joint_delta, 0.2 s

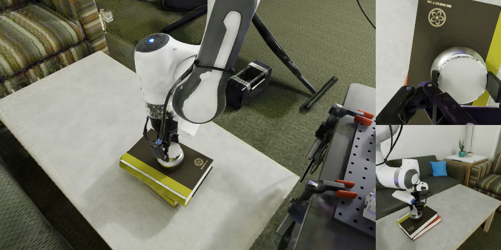R joints -6 61 11 -106 -33 161 21, 539 87 146, -7 -1 -100, -15 99 0, 64. Camera 254 452 771, 35 -57 -75, -85 -53 0

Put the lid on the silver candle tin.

R500500500500500500500525
